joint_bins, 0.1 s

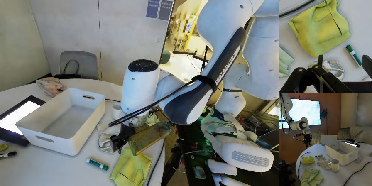R joints 25 20 6 -127 -8 148 81, 481 286 213, 4 -2 -100, 70 71 1, 70. Camera 450 553 637, 6 -85 -53, -98 -15 14

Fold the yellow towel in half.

128 128 128 127 128 130 128 205
